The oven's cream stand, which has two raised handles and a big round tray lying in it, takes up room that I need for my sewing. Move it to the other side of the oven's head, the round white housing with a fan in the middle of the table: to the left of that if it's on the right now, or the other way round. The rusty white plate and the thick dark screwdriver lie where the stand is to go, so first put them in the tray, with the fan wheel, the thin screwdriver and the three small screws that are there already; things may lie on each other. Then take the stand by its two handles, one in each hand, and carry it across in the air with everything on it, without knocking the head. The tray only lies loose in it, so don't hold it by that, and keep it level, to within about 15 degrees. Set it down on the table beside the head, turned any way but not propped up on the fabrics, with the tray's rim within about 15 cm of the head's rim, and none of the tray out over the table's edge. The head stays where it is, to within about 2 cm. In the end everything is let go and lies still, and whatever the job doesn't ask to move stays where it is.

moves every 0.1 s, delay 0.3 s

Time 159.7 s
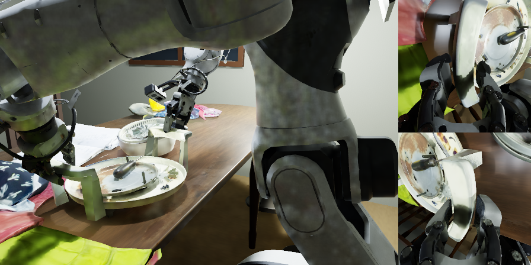C515 R479561455461587469544547577042e522453531 L435560383496583556545452575041e510486325

R505488504 L500488493
R508479505 L500479491
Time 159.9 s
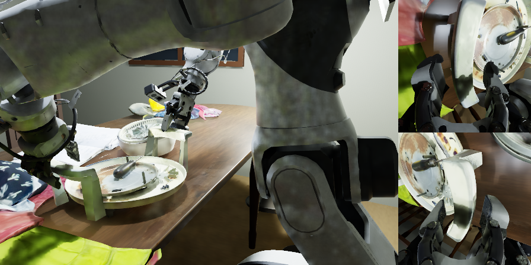C515 R478561455461587469544547576054e522453531 L435560383496583556545452575054e510486325

R509472506 L500473488
R508472506 L499474488
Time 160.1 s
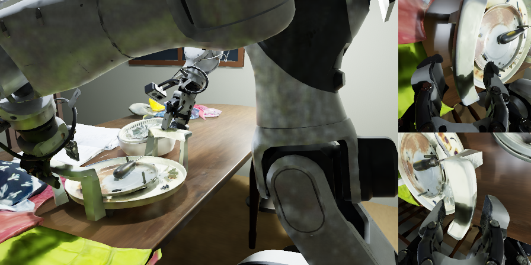C515 R479560456461587470544547577055e523450530 L435558382496583556545452575054e511486325

R507475505 L499477490e503488495
R506481503 L500483493e501486495
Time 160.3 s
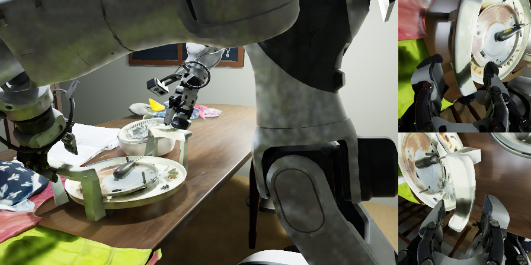C515 R481556457461587470544546577055e525447532 L435554380496583556545452575054e512486324

R504486502 L500488493
R503493500 L501494497
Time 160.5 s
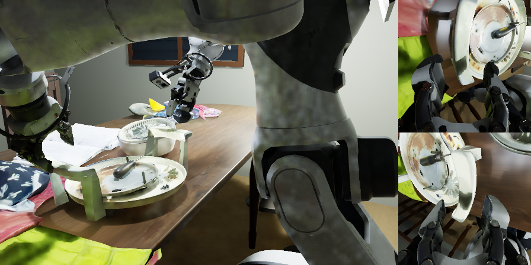C515 R483549459461587470544547577055e528442534 L435548377496583556545451575054e513484323

R501497499 L500497500
hold
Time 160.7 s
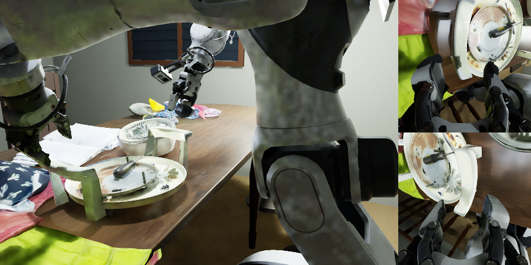C515 R483547459461587470544547577055e529440535 L435546376496583556545452575054e514482323

hold
hold
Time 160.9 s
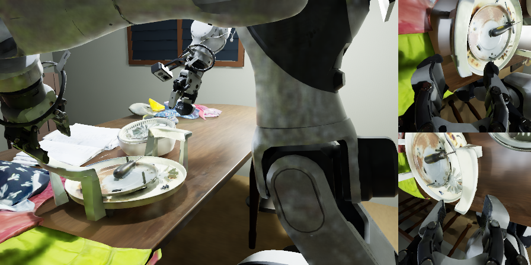C515 R483546460460587470544547577055e530439536 L435545375496583556545452575054e514482323

hold
hold
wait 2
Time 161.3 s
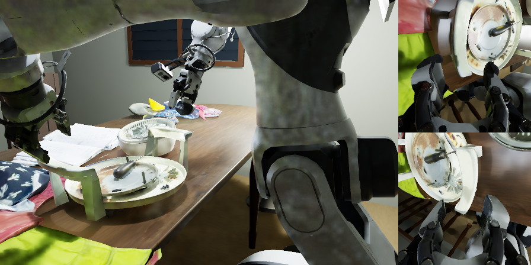C515 R483546460461587470544547577055e530439536 L435544376496583556545452575054e514482323

hold
hold
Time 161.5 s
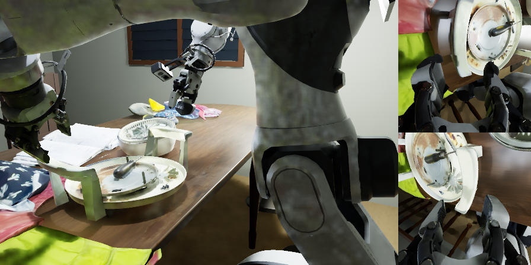C515 R483546460461587470544547577055e530439535 L435544376496583556545452575054e514482323

hold
hold
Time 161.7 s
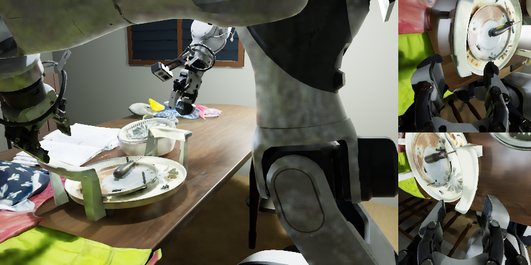C515 R483546459461587469544547577055e530439535 L435544376496583556545452575054e514482323

hold
hold
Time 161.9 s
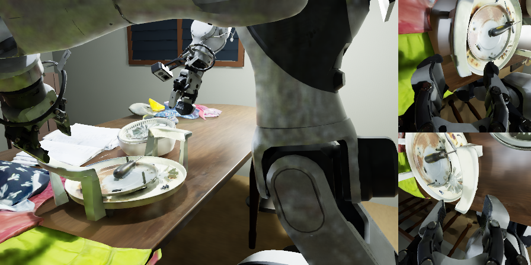C515 R484546459461587469544547577055e530439535 L435544376496583556545452575054e514482323

done
